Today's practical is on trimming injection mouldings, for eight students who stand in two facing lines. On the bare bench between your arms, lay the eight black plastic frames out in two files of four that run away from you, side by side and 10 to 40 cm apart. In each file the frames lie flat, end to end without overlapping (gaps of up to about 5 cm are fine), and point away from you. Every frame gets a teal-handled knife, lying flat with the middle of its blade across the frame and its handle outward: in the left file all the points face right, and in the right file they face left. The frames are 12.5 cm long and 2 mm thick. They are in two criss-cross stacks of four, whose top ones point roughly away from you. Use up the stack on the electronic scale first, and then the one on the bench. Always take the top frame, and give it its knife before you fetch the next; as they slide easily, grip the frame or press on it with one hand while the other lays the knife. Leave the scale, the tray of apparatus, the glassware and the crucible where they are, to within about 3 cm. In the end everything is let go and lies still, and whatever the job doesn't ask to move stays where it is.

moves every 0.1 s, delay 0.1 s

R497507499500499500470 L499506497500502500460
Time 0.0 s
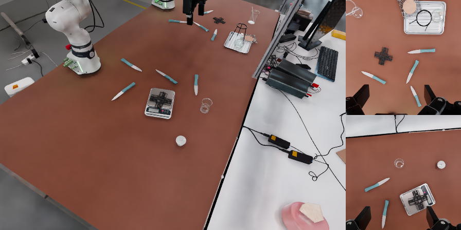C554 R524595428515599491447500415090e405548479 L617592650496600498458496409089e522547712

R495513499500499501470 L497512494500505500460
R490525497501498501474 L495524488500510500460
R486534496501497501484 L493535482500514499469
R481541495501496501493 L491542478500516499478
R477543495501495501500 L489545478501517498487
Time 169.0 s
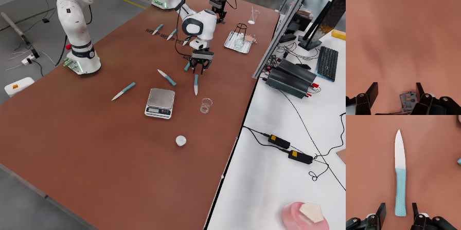C554 R551703480499598482401501511046e445584509 L610705662501600499433501574066e543556713

L522488534498491498500
L521488530498494498500
L516488520498497499500
L513488515
L512489510
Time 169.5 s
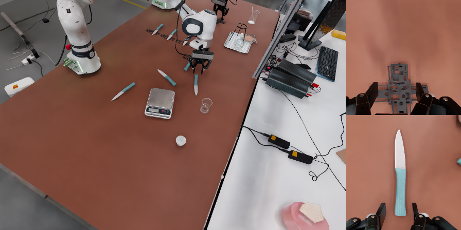C554 R551703481499598482401501511046e445584509 L616705675501600499426501567066e544556717

L511489507
L511489506
L511490504
L511490503
L511490502
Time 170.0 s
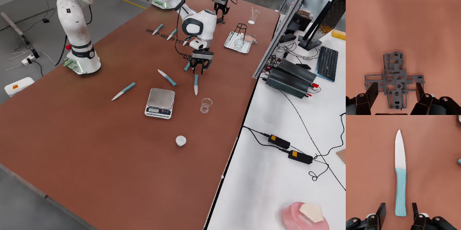C554 R551703481499598482401501511046e445584509 L618705680501600499426501567066e544556719

L512490501
L511490498
L510490497
L511490497
L510490495
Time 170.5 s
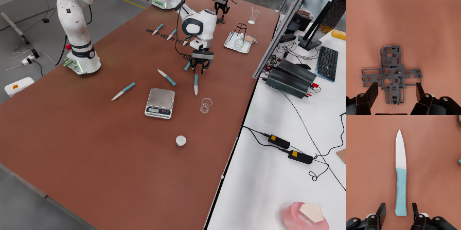C554 R551703480499598482401501511046e445584509 L619705683501600499426501567066e544556720

L510490494e496498496
L509490493
L509490492
L509490490
L508489489
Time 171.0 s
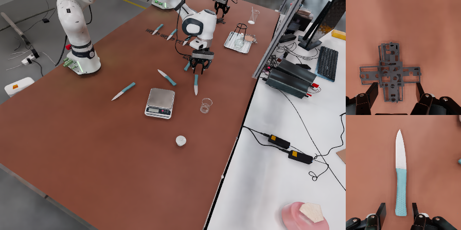C554 R551703480499598482401501511046e445584509 L620706684501600499426501567066e544556720

L507490491
L504492495
L502495499
L499498502
L498500503
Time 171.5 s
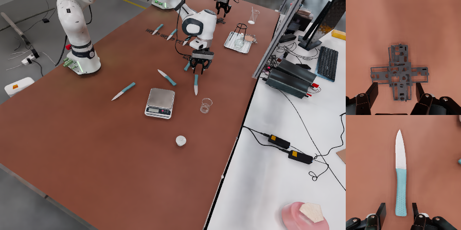C554 R551703480499598482401501511046e445584509 L622703681503600497427504568066e544556719

L497501502
L497501502
L497501501
L497501501
L497501501
L497501501
L498500500
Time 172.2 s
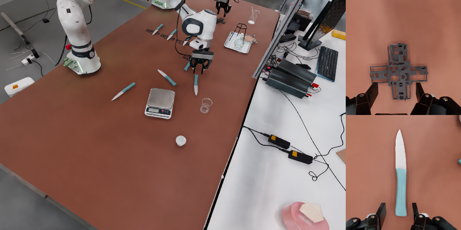C554 R551703480499598482401501511046e445584509 L622703682502600497427503568066e544556719

hold
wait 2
R500508501 L496502495500499499500
R500514501 L492504490
R500522502 L489510486500498499500
R500527503 L489513484
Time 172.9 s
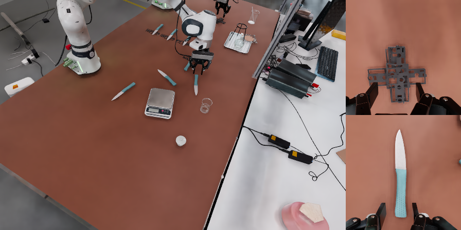C554 R551704480499598482401501511046e445585509 L620704681501600497427503568066e544556718

R501527504 L492515485500497498500
R502520505 L497513490500497498500
R503512504 L502515494500498498500
R504506504 L505516496499498497500
R504502505503501500500 L507518497499498497500
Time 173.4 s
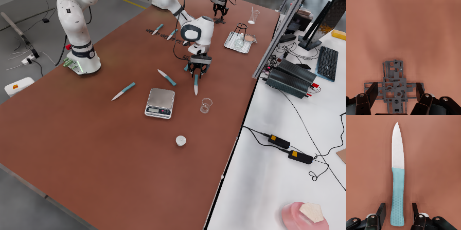C554 R550712480499598480401501510046e447589510 L615706677500600498426501567066e544556716

R504502505503501500500 L506519496499499497500
R504503505503501500500 L505519496
R504503505503501500500 L505518495
R504503505503501500500 L506516495
R504503505503501500500 L506513495
